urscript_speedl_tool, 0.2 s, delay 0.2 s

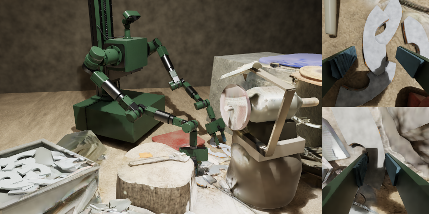R 180 832 1186, 1 98 -18, -100 0 -5, 32. L 414 813 1533, 33 87 -35, -72 0 -69, 76. Base. Camera 857, 0 34 94, 100 0 0

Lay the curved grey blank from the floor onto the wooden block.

speedl(in_tool([-0.060, -0.031, -0.217, 0.00, -0.02, 0.01]), a=5) # right
rq_move(255) # right
speedl(in_tool([0.043, 0.100, -0.233, -0.50, 0.21, 0.57]), a=5) # left
rq_move(30) # left
set_base([0.000, 0.000, 0.00])
